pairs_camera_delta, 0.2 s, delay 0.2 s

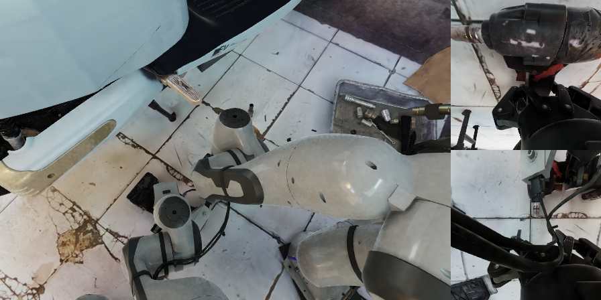R -15 108 894, -11 52 85, -82 -52 22, 89. L -199 216 927, -25 23 94, -54 77 -33, 57. Camera 963, 0 -40 -92

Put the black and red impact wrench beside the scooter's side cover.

R: position x=+0 y=+0 z=+0 rotation rx=+0.1 ry=+0.0 rz=+0.0 | L: position x=+8 y=+6 z=+1 rotation rx=-1.0 ry=+1.5 rz=-0.7 grip=-40
